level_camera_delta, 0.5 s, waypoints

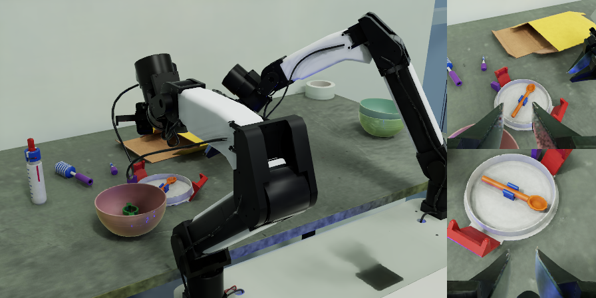R -32 503 1192, -64 76 -12, -15 3 99, 19. L -122 358 996, -16 46 87, 98 0 18, 24. Camera 592, 0 38 92, 100 0 0

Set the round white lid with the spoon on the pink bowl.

R443534414503468505501 L500500500500500500501
